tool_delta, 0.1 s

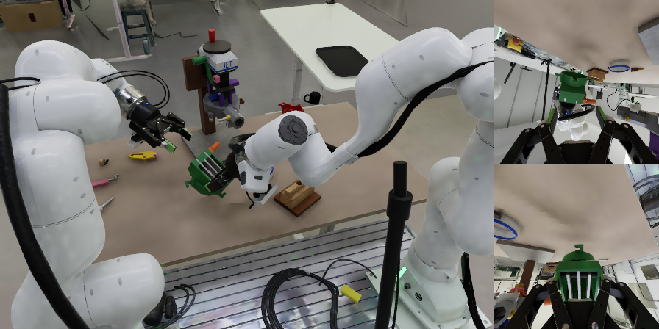R -88 703 728, -54 77 35, -54 1 -84, 73. L -184 632 801, 79 42 -45, 40 19 89, 83. Camera 834, 0 66 75, 100 0 0

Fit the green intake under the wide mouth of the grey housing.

R488498495500494500460 L497497492502499508500
